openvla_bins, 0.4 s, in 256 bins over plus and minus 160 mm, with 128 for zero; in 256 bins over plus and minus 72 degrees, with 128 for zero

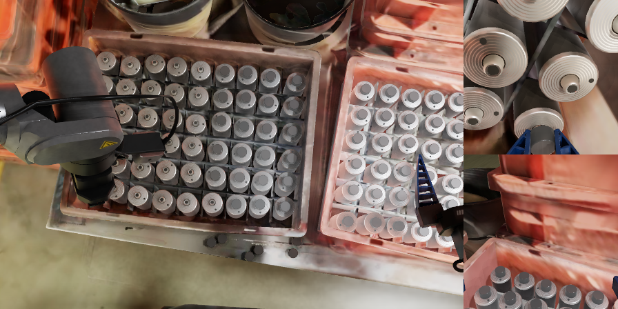R 316 3 803, -18 -88 43, 98 -20 2, 101. L -233 50 925, -19 37 91, 36 89 -29, 15. Camera 1020, 0 -18 -98

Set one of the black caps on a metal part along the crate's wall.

128 128 128 128 128 128 255 128 128 129 128 128 128 70
